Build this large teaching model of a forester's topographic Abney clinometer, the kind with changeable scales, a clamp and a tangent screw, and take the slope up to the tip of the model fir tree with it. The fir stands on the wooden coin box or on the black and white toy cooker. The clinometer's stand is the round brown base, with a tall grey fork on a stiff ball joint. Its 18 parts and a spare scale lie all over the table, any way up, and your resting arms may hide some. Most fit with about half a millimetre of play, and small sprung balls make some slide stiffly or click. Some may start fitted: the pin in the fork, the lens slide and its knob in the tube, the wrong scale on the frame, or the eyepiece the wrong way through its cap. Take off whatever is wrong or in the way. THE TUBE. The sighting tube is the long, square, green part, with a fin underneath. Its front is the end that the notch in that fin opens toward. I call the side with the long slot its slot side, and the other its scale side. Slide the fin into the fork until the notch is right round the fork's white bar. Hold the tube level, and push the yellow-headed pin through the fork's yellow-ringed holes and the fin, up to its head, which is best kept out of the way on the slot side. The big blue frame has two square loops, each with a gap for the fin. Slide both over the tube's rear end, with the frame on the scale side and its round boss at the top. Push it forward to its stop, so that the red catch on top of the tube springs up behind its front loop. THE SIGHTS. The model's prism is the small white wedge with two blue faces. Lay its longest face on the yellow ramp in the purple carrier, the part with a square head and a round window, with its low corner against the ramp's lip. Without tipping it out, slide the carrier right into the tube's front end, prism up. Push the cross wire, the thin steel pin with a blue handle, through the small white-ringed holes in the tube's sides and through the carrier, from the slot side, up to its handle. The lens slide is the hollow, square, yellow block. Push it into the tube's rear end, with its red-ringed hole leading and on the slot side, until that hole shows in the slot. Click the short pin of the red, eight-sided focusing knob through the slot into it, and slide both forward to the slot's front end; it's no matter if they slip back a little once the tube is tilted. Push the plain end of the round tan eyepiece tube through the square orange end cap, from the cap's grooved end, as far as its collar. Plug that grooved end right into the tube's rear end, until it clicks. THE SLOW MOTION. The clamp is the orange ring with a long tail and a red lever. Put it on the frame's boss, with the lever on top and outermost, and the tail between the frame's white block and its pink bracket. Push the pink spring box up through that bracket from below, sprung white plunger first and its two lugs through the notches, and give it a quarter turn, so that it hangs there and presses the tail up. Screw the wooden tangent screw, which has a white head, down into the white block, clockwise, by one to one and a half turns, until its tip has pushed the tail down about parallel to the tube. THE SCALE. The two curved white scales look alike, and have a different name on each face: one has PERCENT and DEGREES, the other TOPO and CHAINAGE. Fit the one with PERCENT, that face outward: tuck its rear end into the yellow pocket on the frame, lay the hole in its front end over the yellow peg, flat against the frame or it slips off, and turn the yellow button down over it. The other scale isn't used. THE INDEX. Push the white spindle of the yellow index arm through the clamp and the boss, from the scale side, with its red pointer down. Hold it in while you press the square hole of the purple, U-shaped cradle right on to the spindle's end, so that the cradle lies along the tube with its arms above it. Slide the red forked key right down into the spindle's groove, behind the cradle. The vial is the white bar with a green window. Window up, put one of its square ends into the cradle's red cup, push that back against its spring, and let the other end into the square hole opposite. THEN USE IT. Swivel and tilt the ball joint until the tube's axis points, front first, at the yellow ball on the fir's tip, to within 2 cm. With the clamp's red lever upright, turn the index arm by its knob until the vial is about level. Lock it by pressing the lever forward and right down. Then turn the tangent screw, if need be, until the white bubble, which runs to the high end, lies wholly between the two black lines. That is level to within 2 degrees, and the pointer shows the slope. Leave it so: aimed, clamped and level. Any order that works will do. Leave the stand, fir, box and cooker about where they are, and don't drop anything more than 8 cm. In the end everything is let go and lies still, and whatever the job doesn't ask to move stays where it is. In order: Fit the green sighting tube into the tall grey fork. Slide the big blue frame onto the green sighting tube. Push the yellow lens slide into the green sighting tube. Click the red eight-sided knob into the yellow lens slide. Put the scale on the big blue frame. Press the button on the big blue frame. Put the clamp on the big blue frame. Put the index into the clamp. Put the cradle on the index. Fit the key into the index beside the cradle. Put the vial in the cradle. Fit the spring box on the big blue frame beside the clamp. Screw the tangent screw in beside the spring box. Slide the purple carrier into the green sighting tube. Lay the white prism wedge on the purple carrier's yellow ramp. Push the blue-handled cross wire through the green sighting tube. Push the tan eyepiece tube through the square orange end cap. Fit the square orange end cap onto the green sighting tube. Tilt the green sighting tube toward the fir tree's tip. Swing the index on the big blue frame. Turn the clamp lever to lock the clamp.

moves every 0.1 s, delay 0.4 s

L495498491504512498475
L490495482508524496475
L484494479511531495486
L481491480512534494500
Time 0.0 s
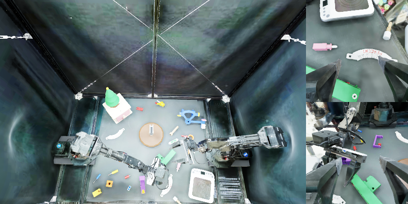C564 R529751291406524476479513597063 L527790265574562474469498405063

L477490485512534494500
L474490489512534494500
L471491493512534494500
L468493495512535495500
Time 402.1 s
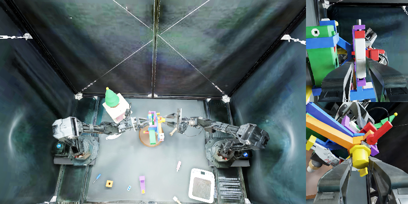C564 R520755346402517509495432573025 L504755344595496530495400503015

L500502497
L500502495
L501501493
L501501492
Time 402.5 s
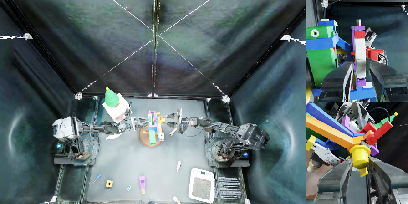C564 R520755346402517509495432573025 L504755344595496530495400504015

L501500493
L501501494
L501501495
L501500495
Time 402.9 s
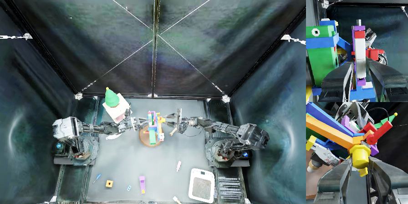C564 R520755346402517509495432573025 L504756344595496531494400504015

L501500495
L501501495
L500500497
L501500498
L501500498
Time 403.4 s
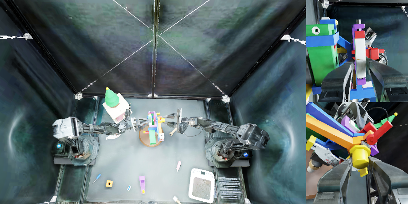C564 R520755346402516509495432573025 L504756343595496530494400504015

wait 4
R500500500500500499518 L500500499500501500518
R500500499500500499518 L500499500500500499518
R500499500500500500514 L500500500500500500514
R502498506
R502498507
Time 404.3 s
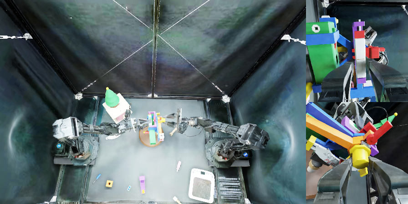C564 R520755345402517508495432573027 L504756343595496530495400504018

R502498506
R501498506
R509498503 L493502497
R514497500 L488502495
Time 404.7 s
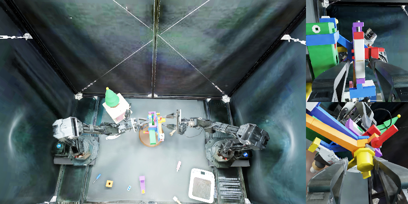C564 R519756344402517507493432573042 L504756343595496530495400504032

R517498497 L485500497
R514502496 L489498497
R512503496 L490498498
R511503497 L490500499
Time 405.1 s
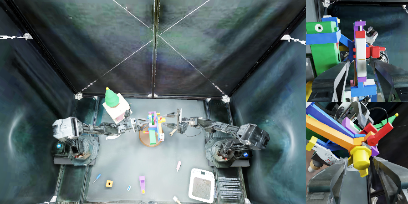C564 R521754345402516508495432573042 L502757342595497530496400504032

R511504496 L491499499501499499500
R511504496 L491499500
R510503496 L491500499
R510504497 L491500499
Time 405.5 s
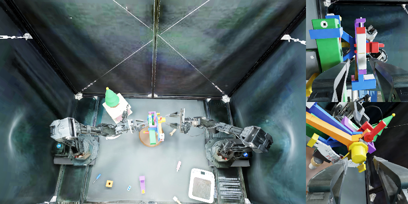C564 R525753345402516508495432573042 L498757340595497530495400504032

R507504497 L494499500
R505505497 L496499501
R503505497 L498499502
R503505497 L498499502
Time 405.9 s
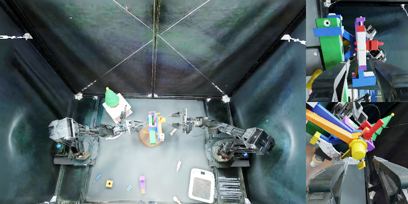C564 R528753345402516508495432573042 L496758340595496530495400503032

R502505498 L499498501
R502505498 L498499502
R502504498 L499499502
R501502498
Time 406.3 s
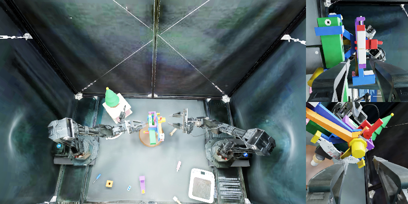C564 R528753345402516508495432573042 L495758340595496530495400503032

hold
hold
hold
R500505506505505496500
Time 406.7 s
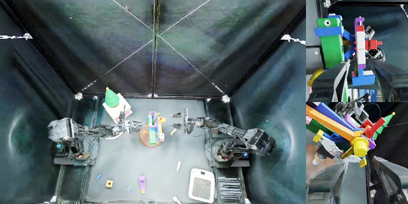C564 R529754344402517508495432573042 L495757340595496530495400503032

R499508511509511492500
R501514509509513488500
R502517505508512486500
R507522501506510484500
R509524496504509482500
R512527488501506480500
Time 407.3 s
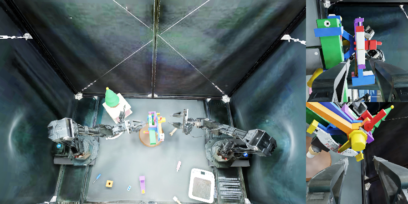C564 R529756348405523520496426567042 L495757340595496530495400503032

R513528481498503480500
R515528476497499480500
R516528472496497480500
R511519480497497486500
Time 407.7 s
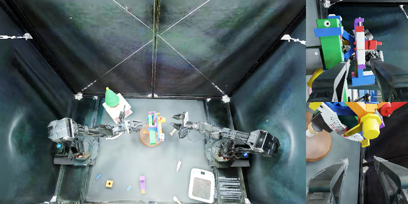C564 R533765347415541533486423562042 L495757340595496530495400503032

R510517477498495487500
R511518473497493485500
R507514476497493489500
R501513473495493488500
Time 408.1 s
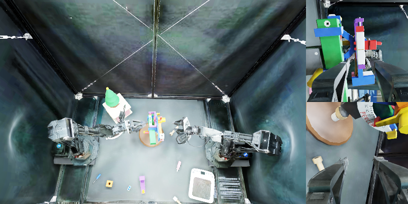C564 R538774339426561530468430564042 L495757340595496530495400503032

R497513469495492486500
R493513463495490483500
R491512461496489482500
R492511462498490481500
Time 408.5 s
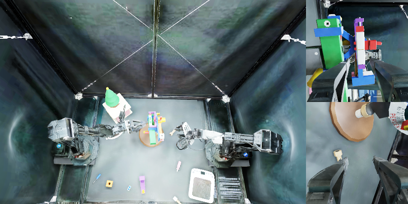C564 R542780332435573523454439565042 L495757340595496530495400503032

R494511461499490481500
R496509461500490481500
R499507462501490481500
R501506463503490481500
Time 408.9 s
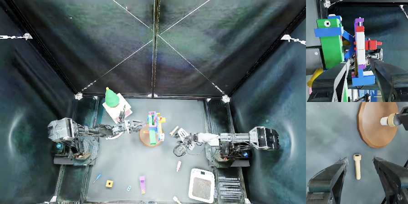C564 R541786318451587512435455561042 L495757340595496530495400503032

R503504463504490482500
R506503464505490482500
R507502466506490483500
R504500476505493488500
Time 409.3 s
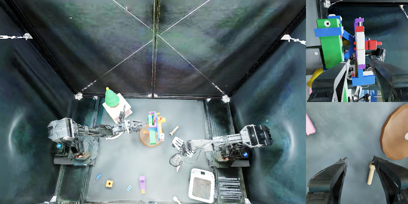C564 R543790305473596509420473553042 L495757340595496530495400503032

R504498480505494490500
R504497482505495491500
R504497481505494492500
R503497483504494493500
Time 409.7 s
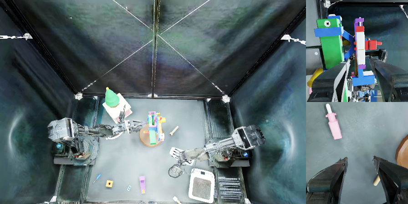C564 R546792294492599513411487544042 L495757340595496530495400503032

R502497487504495495500
R501496489504496496500
R500496490503496497500
R501496490503496497500
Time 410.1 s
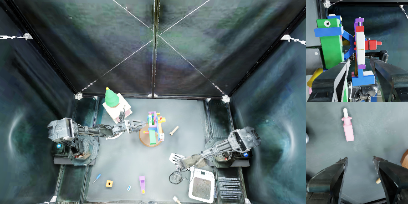C564 R549792288502598518408495539042 L495757340595496530495400503032

R500497490503496497500
R501497491503496496500
R499497492502497498500
R498496495
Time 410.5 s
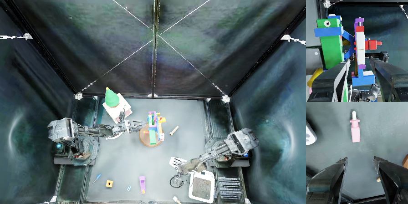C564 R551792286507597522407498537042 L495757340595496530495400503032

R497497496
R496497498
R496497498
R497497497
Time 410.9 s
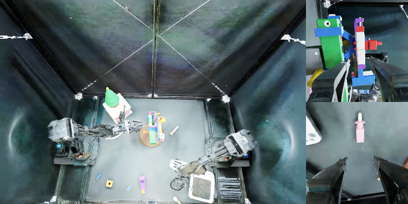C564 R552792284510596525407501536042 L495757340595496530495400503032

R498498498
R499498498
hold
hold
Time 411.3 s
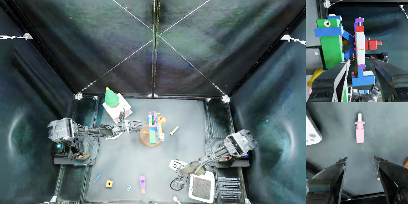C564 R551791284509596525406500535042 L495757340595496530495400503032

hold
hold
R500509503499499500494
R500516505498500500494
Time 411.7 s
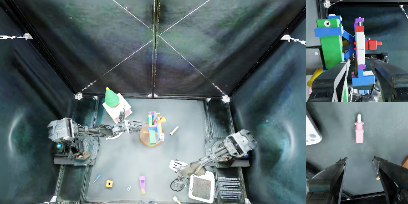C564 R551791283509596525406500534042 L495757340595496530495400503032

R501519506
R504517508
R505515508499501499500
R505513508
R505512507
R505512507
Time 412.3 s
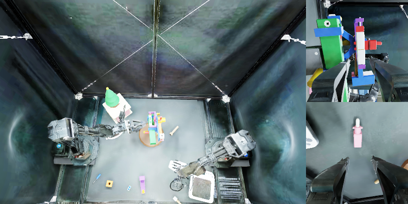C564 R550795283508597523406499533037 L495757340595496530495400503032

R506512507
R505512507
R505510507500500499500
R505507506
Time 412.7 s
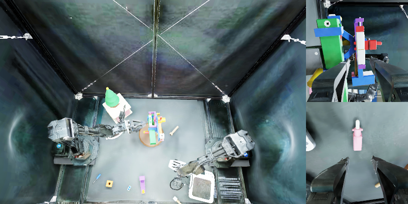C564 R550798284507597522405499533037 L495757340595496530495400503032

R505504506
R505503505
R505503506
R504502504
